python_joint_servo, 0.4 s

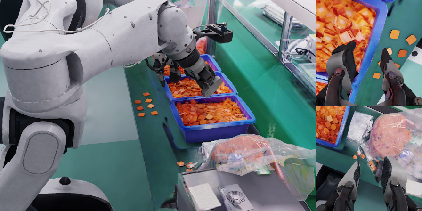R joints -15 2 27 -135 1 22 57, 380 -283 300, 54 21 -82, 36 -93 0, 36. L joints 37 -42 -23 -111 33 -13 -68, 354 129 106, 12 -28 -95, -93 -36 -1, 36. Camera 107 -1176 787, 14 85 -51, 99 -16 0
right.servo_j([-0.270, 0.044, 0.473, -2.348, 0.019, 0.382, 0.999])
right.gripper.move(0.036)
left.servo_j([0.650, -0.729, -0.399, -1.932, 0.575, -0.225, -1.186])
left.gripper.move(0.036)

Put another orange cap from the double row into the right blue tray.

right.gripper.move(0.037)
left.servo_j([0.742, -0.524, -0.398, -2.076, 0.599, -0.235, -1.092])
left.gripper.move(0.037)
